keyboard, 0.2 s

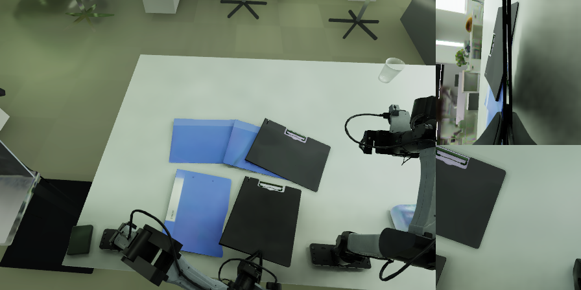R 492 647 402, 5 89 46, 99 0 -10, 97. L 132 854 122, 53 25 81, 4 95 -31, 6. Camera 968, 0 85 53, 100 0 0

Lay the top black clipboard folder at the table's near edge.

R> d1 L> d12 f10 s10 k1 j1 x6
